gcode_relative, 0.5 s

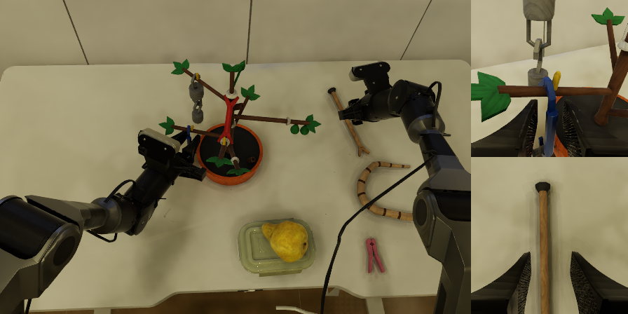R 590 -294 57, 50 15 -85, 29 -96 0, 37. L 481 77 93, 87 -43 -22, -44 -90 4, 23. Camera -2 0 855, 50 -2 -86, 1 -100 3

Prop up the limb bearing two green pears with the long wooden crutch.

T1 G91 G1 X0.0 Y0.0 Z0.0 A0.0 B0.0 C0.0 S38.7
T2 G91 G1 X-36.5 Y18.2 Z15.4 A-0.2 B-0.2 C0.4 S24.0
